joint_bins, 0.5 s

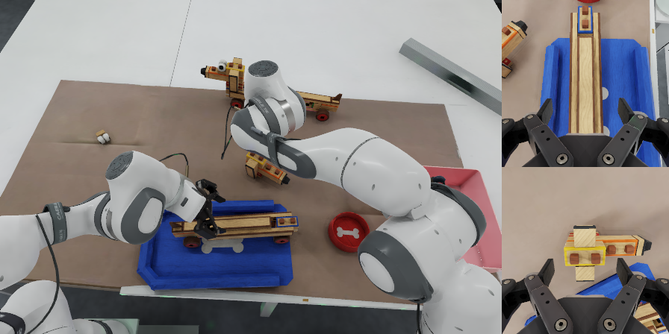R joints 32 28 2 -85 -1 112 64, 565 -5 123, 0 0 -100, -47 -88 0, 85. L joints -60 -28 18 -157 -30 151 68, 326 79 151, 6 -55 -83, -99 -11 0, 87. Camera 0 -1 975, 51 1 -86, 6 -100 2

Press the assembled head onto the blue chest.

128 132 128 120 128 140 128 250 97 155 147 129 95 155 156 255
